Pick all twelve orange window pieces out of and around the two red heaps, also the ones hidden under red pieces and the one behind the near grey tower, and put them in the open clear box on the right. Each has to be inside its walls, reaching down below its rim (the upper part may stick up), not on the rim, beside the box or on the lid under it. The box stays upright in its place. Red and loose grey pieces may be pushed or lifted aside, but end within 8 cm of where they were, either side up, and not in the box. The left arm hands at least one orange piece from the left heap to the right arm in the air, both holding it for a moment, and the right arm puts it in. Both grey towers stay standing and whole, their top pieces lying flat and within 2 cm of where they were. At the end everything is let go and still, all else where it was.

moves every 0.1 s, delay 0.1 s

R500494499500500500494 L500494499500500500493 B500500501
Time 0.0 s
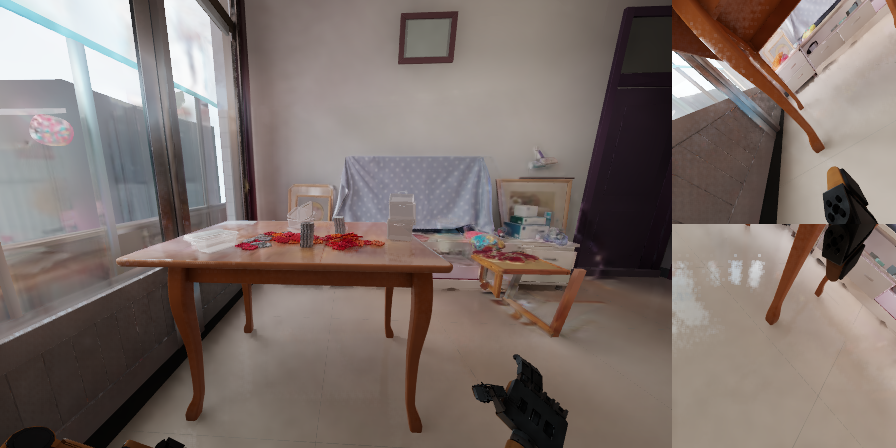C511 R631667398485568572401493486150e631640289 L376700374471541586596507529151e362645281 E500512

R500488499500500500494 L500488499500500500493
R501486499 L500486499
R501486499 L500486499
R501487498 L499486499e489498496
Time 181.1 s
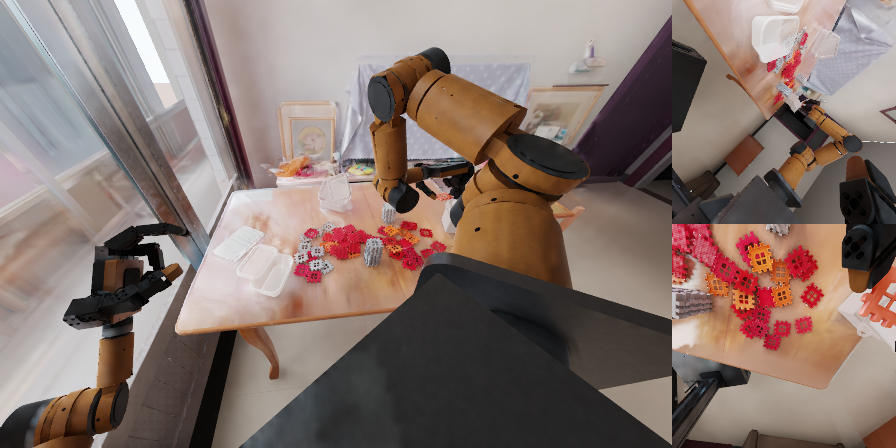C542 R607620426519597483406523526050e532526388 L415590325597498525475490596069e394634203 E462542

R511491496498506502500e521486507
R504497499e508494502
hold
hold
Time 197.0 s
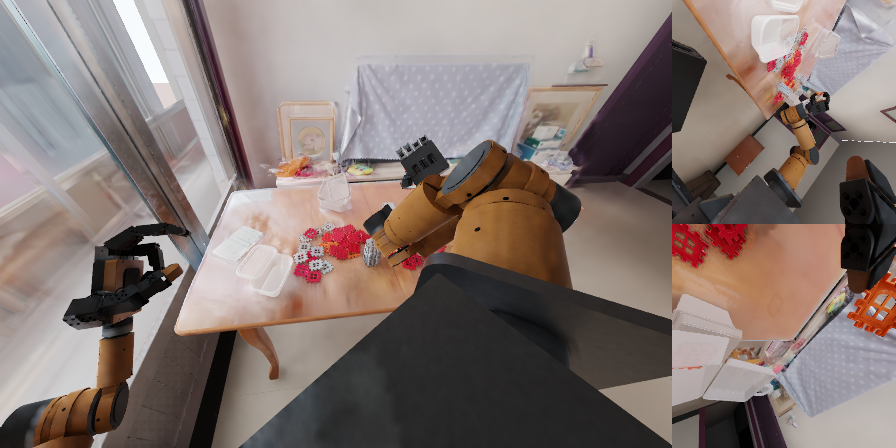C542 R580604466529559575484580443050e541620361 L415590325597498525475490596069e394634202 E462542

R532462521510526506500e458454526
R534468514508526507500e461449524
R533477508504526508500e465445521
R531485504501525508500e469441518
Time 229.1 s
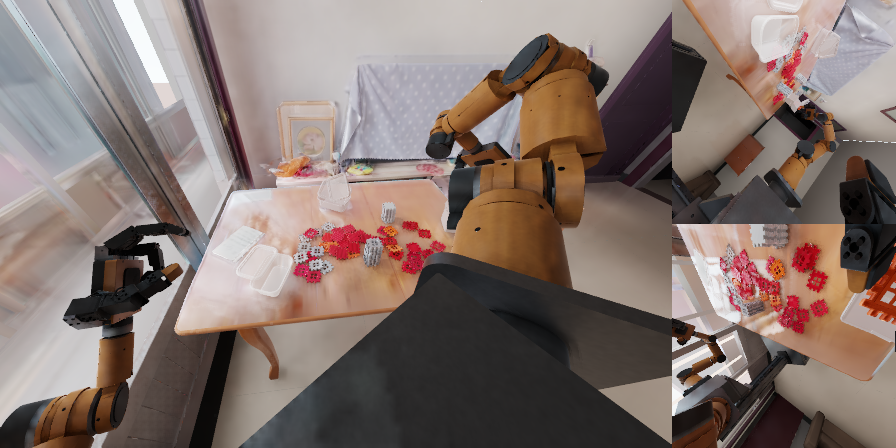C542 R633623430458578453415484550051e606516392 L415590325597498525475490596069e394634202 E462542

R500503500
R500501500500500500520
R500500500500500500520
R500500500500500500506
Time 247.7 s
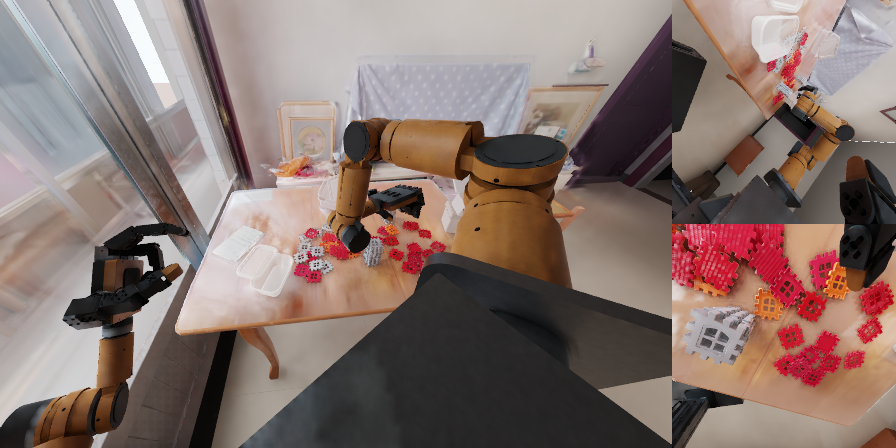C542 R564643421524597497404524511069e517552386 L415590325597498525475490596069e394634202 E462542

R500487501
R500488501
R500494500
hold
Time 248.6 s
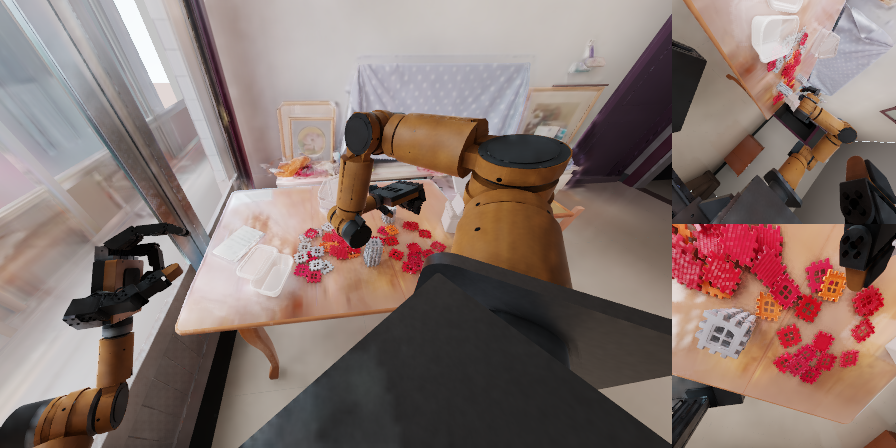C542 R564641421521598499403521508069e516550384 L415590325597498525475490596069e394634202 E462542

R497532505503492509500e486513482
R497535505504492510500e485517479
R497533505503492511500e485516477
R497529504502493511500e487514477
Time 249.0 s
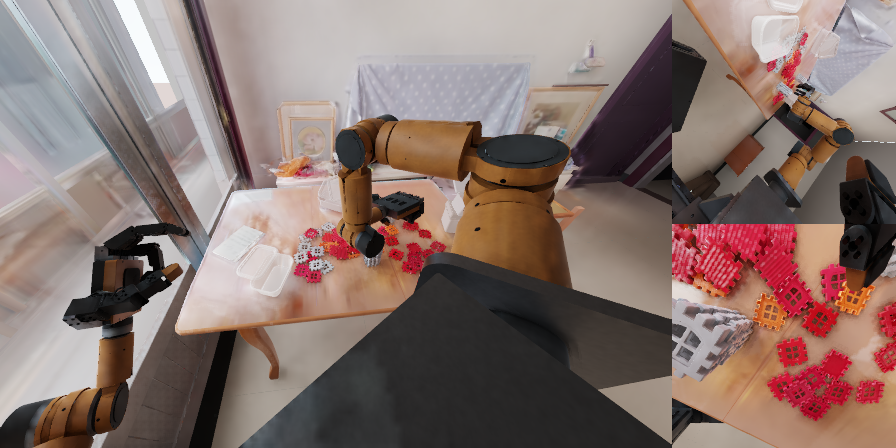C542 R562656424504600506400504497069e511555376 L415590325597498525475490596069e394634202 E462542

R498524503502494509500e490513479
R499517503501496507500e492511484
R499509502500498504500e496506490
R499503501e498502496
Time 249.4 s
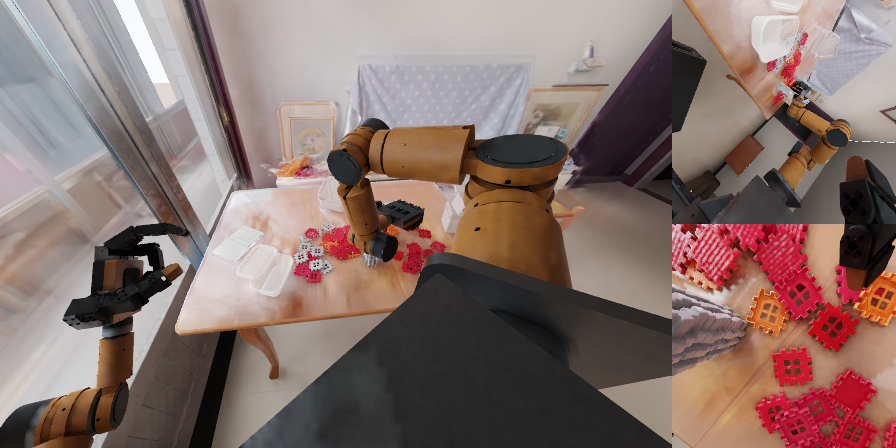C542 R561664425492599508401493491069e507559370 L415590325597498525475490596069e394634202 E462542

hold
hold
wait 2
R500504501499503500500
R500508502497506499500
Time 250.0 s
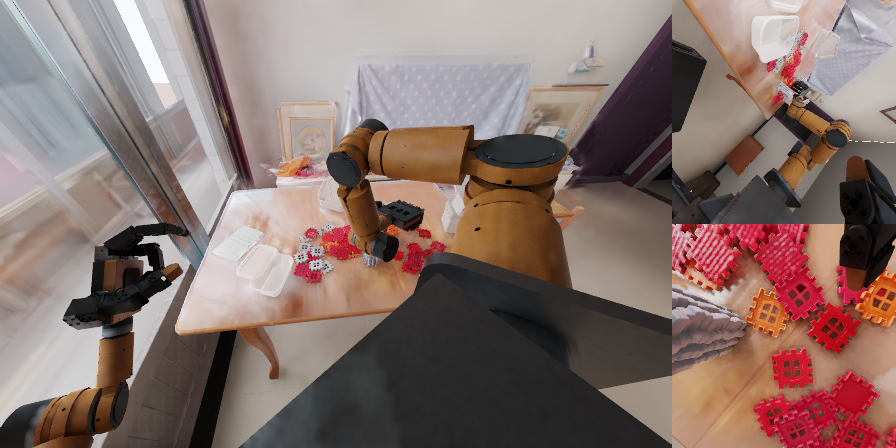C542 R561665425493599507400493493069e507560370 L415590325597498525475490596069e394634202 E462542

R500508501498504500500
R499506501
R500504500
R500503500
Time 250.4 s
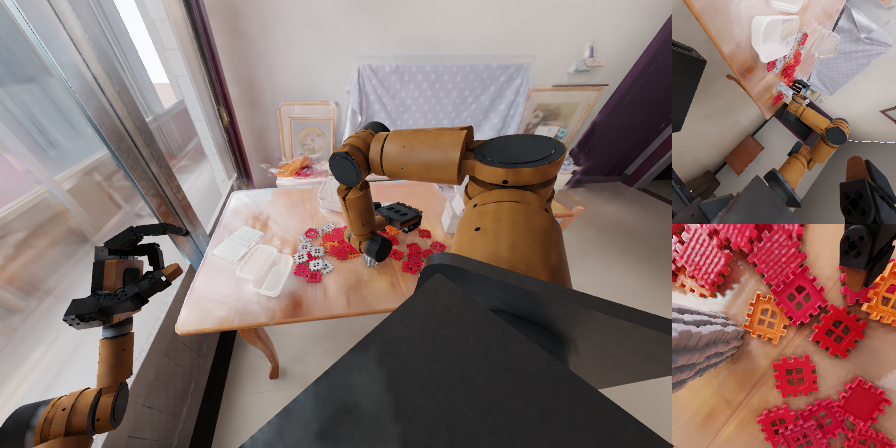C542 R561667425493600506400493497069e508561372 L415590325597498525475490596069e394634202 E462542

R500502500500500500495
R499501500500500500495
R499501500
hold
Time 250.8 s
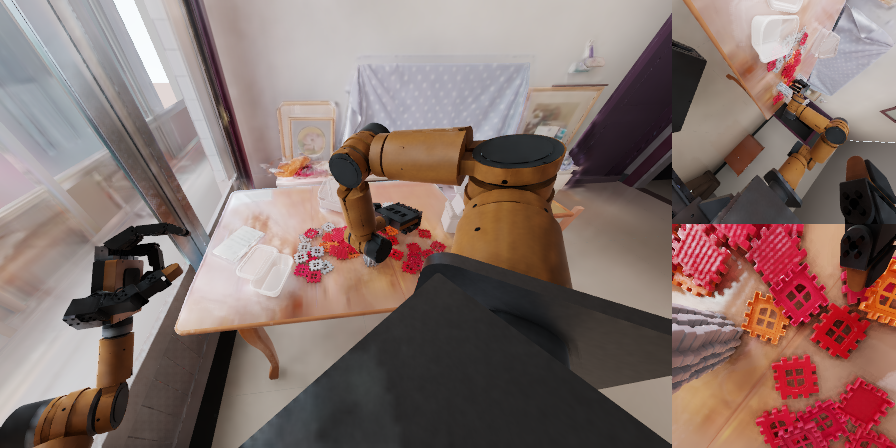C542 R561668425493600506400493497063e508562372 L415590325597498525475490596069e394634202 E462542

R500501500500500500489
R500501500500500500489
hold
hold
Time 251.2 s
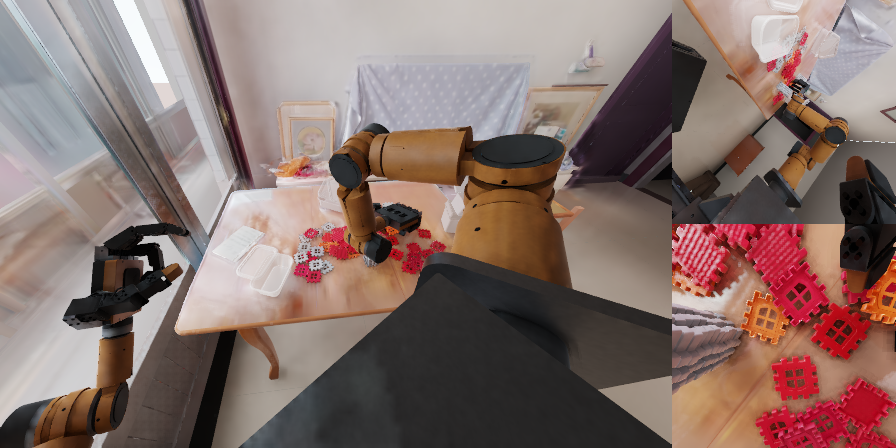C542 R561668425493600506400493497051e508562372 L415590325597498525475490596069e394634202 E462542

hold
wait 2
R500498500
R500497500
R501492500
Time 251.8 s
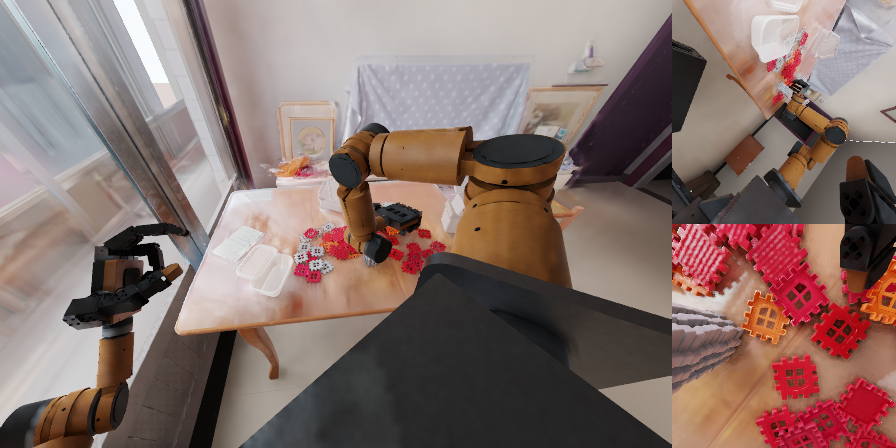C542 R561668425493600506400493497052e508561372 L415590325597498525475490596069e394634202 E462542

R502488500
R502486501
R503486501
R503486501
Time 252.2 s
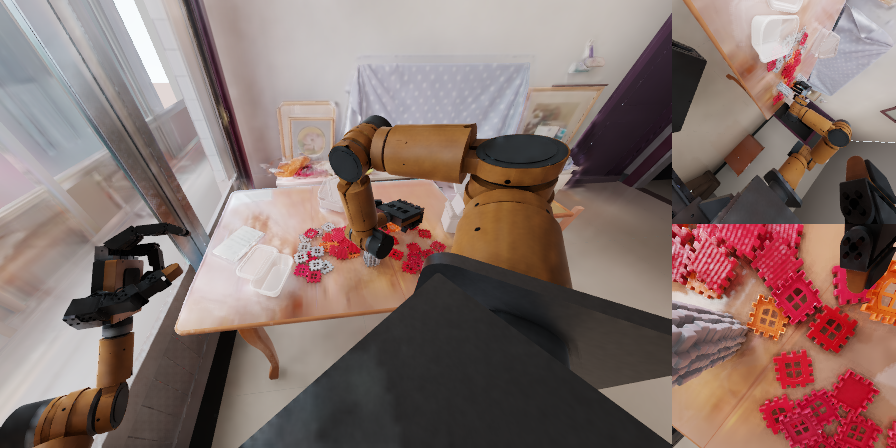C542 R562662425493600506400493497052e508556372 L415590325597498525475490596069e394634202 E462542

R502486501
R502487501
R502487501
R502486501
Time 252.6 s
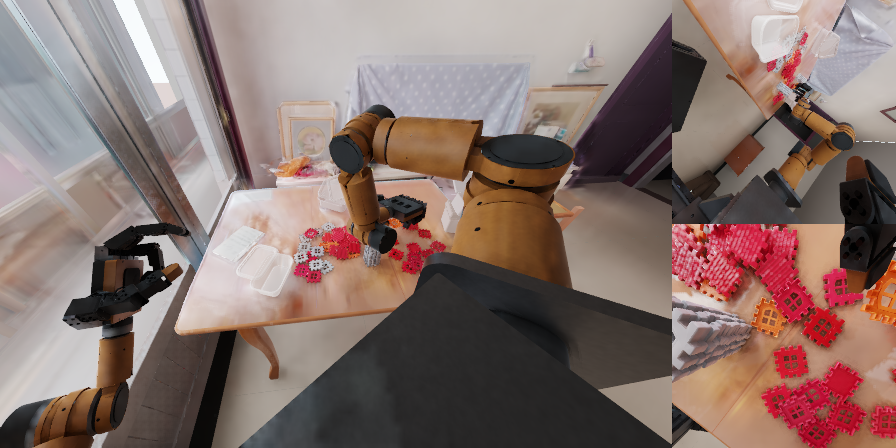C542 R563656426493600506400493497052e509551372 L415590325597498525475490596069e394634202 E462542

R502486501
R502487501
R502487501
R503486501
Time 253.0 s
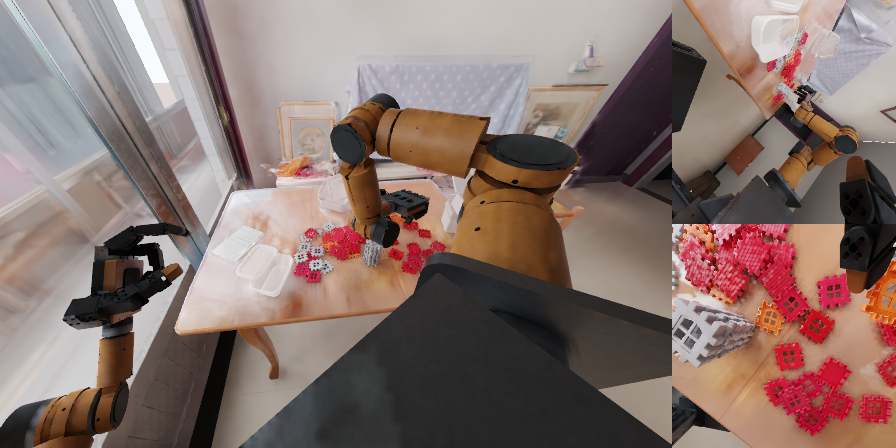C542 R564650426493600506400493497052e510545371 L415590325597498525475490596069e394634202 E462542

R503487501
R501487501
R500486500
R500488500
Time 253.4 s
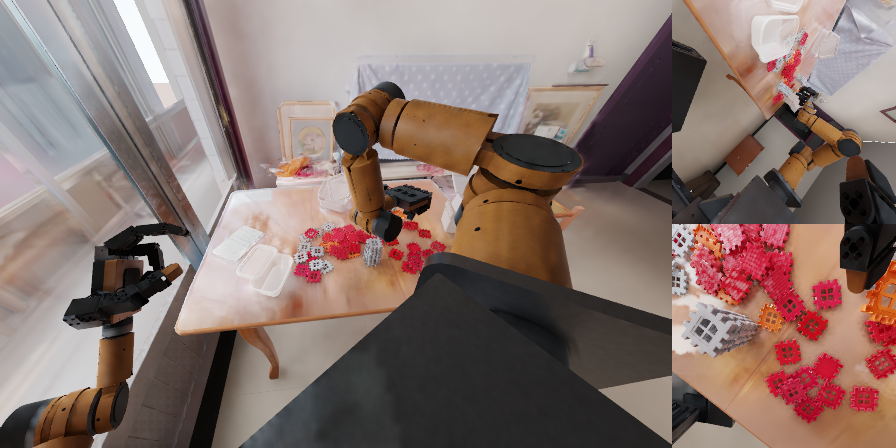C542 R565645426493600506400493497052e511540371 L415590325597498525475490596069e394634202 E462542

R500494501
Re498499495
Re497501495
hold
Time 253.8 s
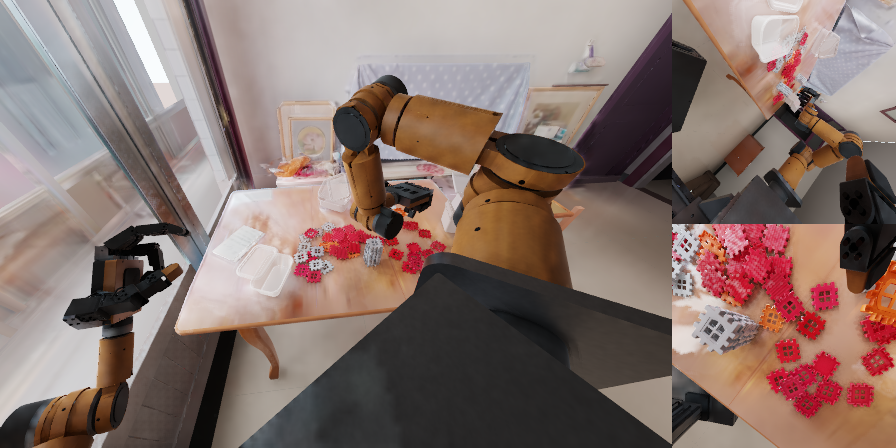C542 R565643426493600506400493497052e511538370 L415590325597498525475490596069e394634202 E462542

hold
hold
R503496504e502497502
R511483517501504500500e510487510
R524467531502509500500e522475520
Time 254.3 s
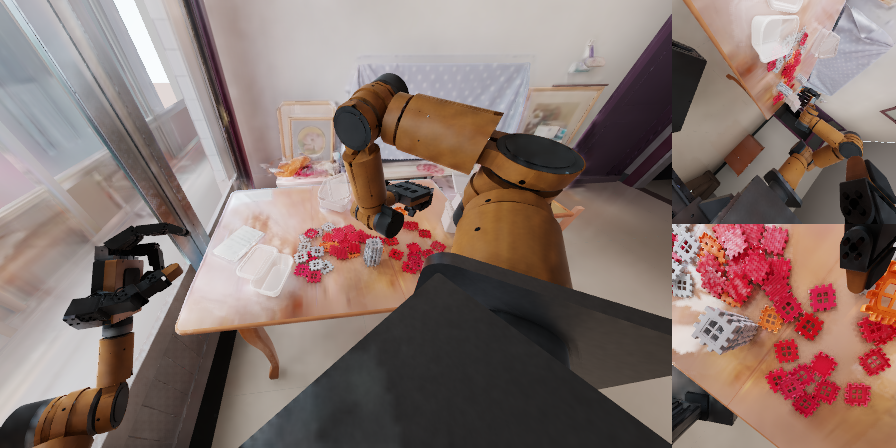C542 R567640429494600506400494499052e515534373 L415590325597498525475490596069e394634202 E462542

R539456539503513500500e535466528
R555451537501516501500e548461532
R570454527498519503500e559459531
R579462513495521504500e569463529
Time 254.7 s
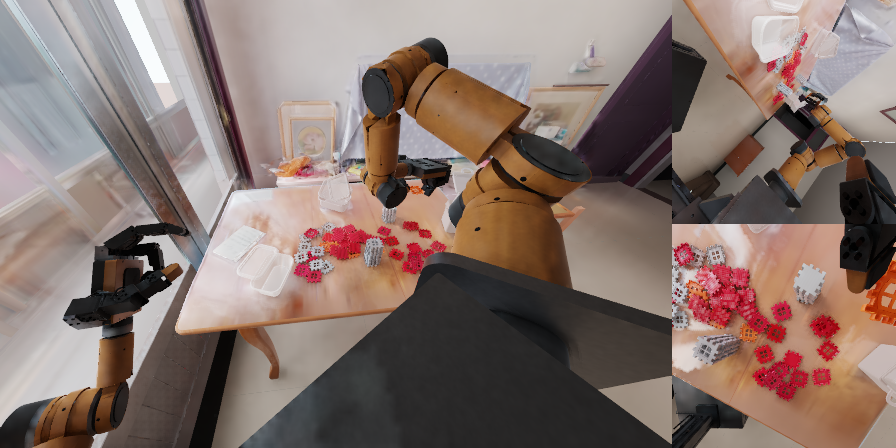C542 R590620444495600507403493522052e533520383 L415590325597498525475490596069e394634202 E462542

R581475498492521505500e575471526
R577490484490519507500e575480521
R568503474488517508500e570489515
R553511471488514508500e560497511
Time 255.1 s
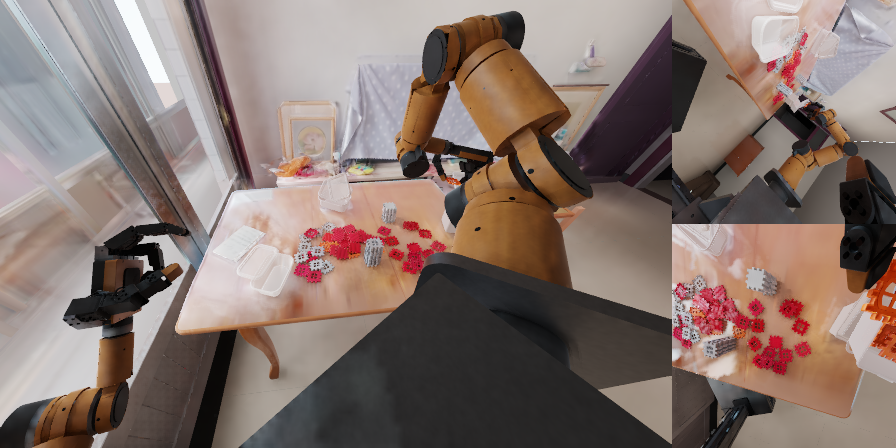C542 R623614437486599493414492549052e562511392 L415590325597498525475490596069e394634203 E462542

R537514474490510506500e546502507
R520510484494505504500e527503504
R507504494498502502500e510501501
hold
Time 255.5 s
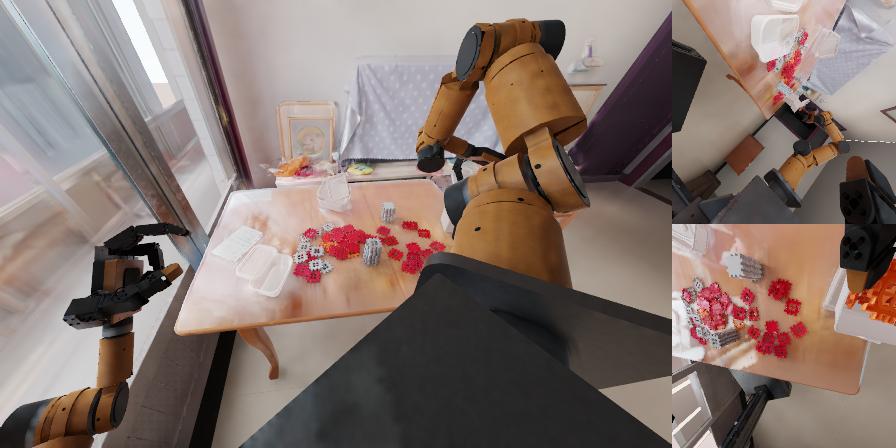C542 R633618430479597485419492558052e576511395 L415590325597498525475490596069e394634202 E462542

hold
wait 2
R500506500
R501512500
R501510499
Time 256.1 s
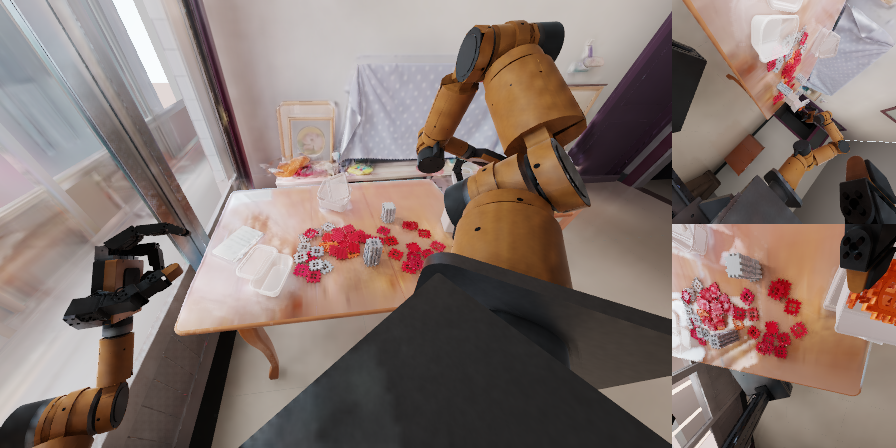C542 R633621430479597485419491558052e576512396 L415590325597498525475490596069e394634202 E462542

R501507499
R500507500
R500505500
R500503500
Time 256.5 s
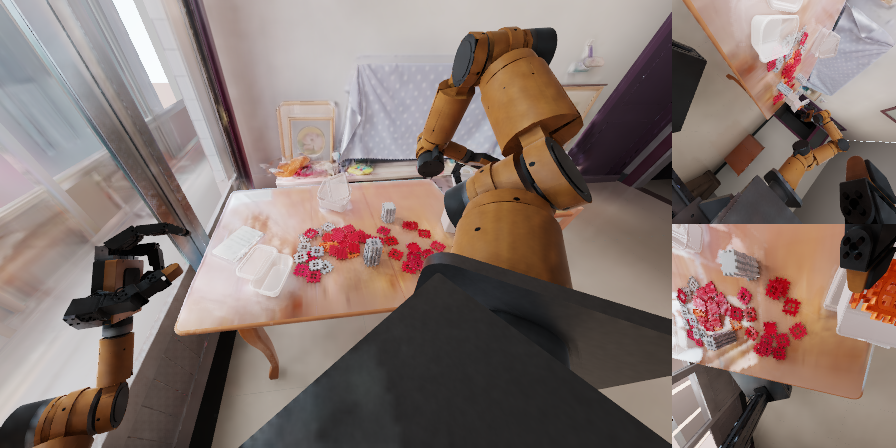C542 R633623430479597485419492558052e576514397 L415590325597498525475490596069e394634202 E462542

R500502500500500500518
R500501500500500500518
R500500500500500500506
hold
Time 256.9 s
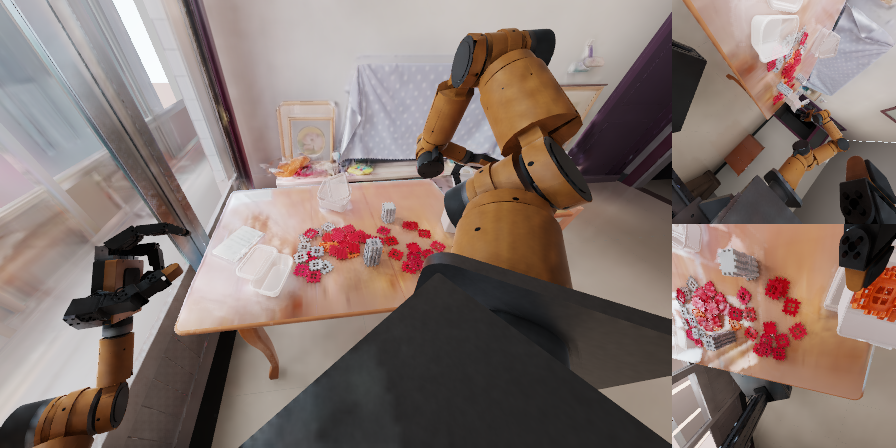C542 R633624430479597485419492558070e576514398 L415590325597498525475490596069e394634202 E462542

hold
hold
R500497500
R500494500
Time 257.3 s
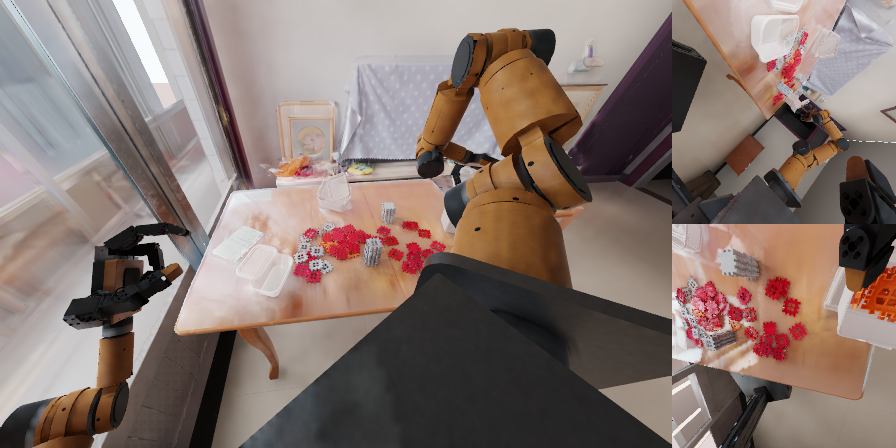C542 R633623430479597485419492558070e576513397 L415590325597498525475490596069e394634202 E462542

R500490500
R500487500
R500486501
R500486501
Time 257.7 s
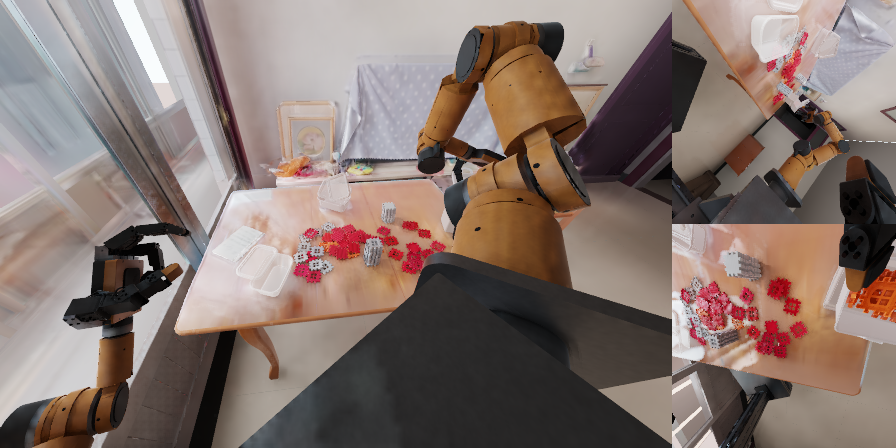C542 R633618430479597484419492558070e577510395 L415590325597498525475490596069e394634202 E462542

R499487501
R499487501
R500486500
R500487500
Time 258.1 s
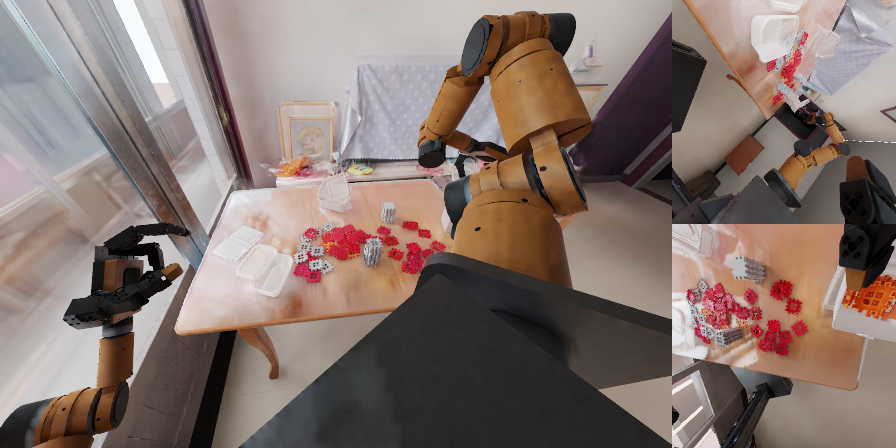C542 R633612430479597484419492558070e577507392 L415590325597498525475490596069e394634202 E462542

R500493501
hold
hold
hold
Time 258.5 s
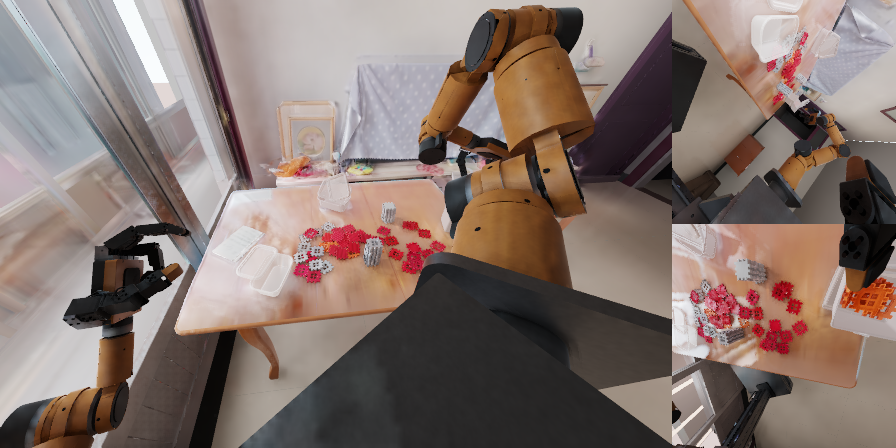C542 R633610430479597485419492558070e576506390 L415590325597498525475490596069e394634202 E462542

R497498502501499499500e495500500
R490494510503498497500e484500500
R479489519505496494500e470502500
R466488525507493492500e457505499
R453493527507490491500e446511498
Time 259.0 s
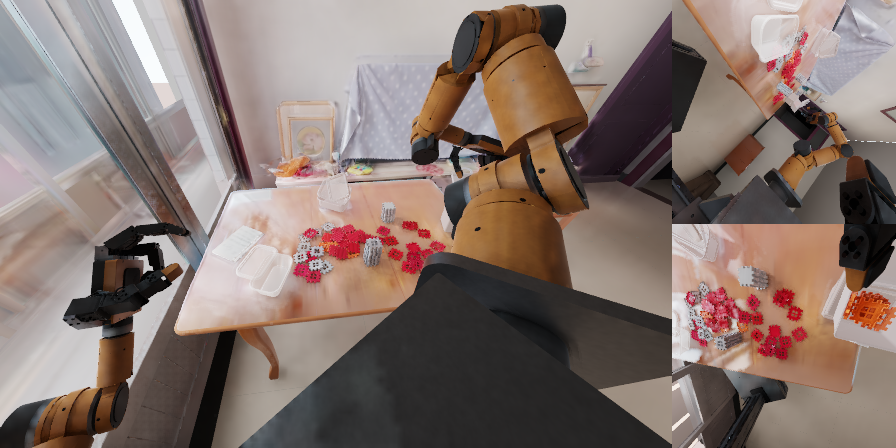C542 R624606438487599491415494552070e564508390 L415590325597498525475490596069e394634202 E462542

R441503525506488491500e437520497
R431518517505486491500e433530495
R427536505502485491500e433541492
R428553489498485493500e436550490
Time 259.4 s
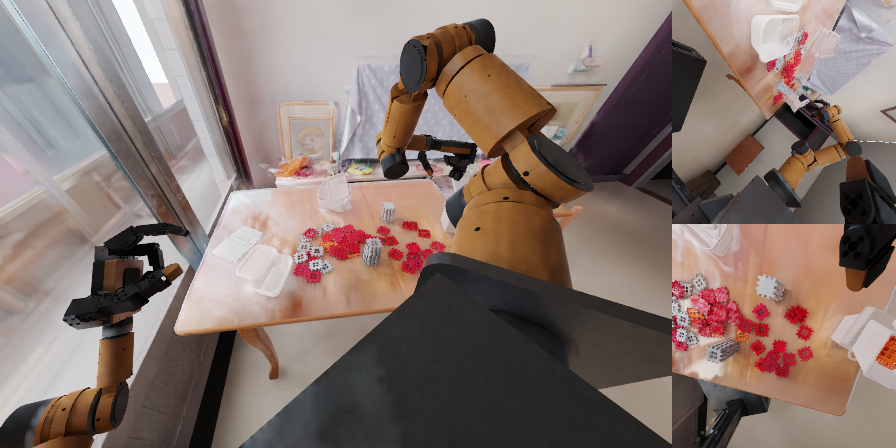C542 R595614445501600498406502534070e539520388 L415590325597498525475490596069e394634202 E462542

R435567473496486494500e443556486
R446575458494488495500e451560484
R460576446491491496500e461559482
R473569441490493497500e471553481
